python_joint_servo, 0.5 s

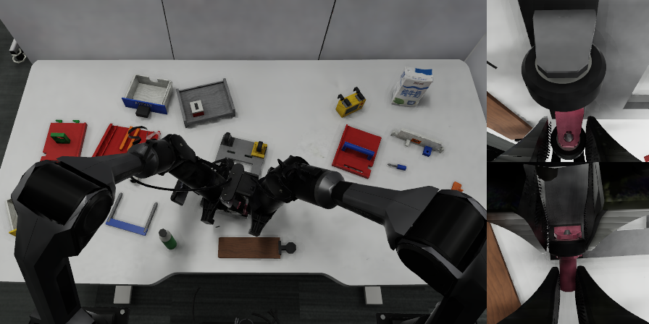R joints 48 110 -65 7 36 -32, 250 -2 44, 7 25 -97, 96 -29 0, 11. L joints -27 114 -59 -55 46 -54, 261 35 37, -16 -58 -80, 96 -27 0, 24. Camera -14 16 840, 43 1 -90, 2 -100 0
right.servo_j([0.839, 1.921, -1.141, 0.131, 0.626, -0.564])
right.gripper.move(0.011)
left.servo_j([-0.463, 1.988, -1.037, -0.958, 0.799, -0.947])
left.gripper.move(0.024)

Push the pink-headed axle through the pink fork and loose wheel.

right.servo_j([0.846, 1.927, -1.154, 0.118, 0.624, -0.551])
right.gripper.move(0.000)
left.servo_j([-0.460, 1.987, -1.042, -0.941, 0.802, -0.961])
left.gripper.move(0.000)
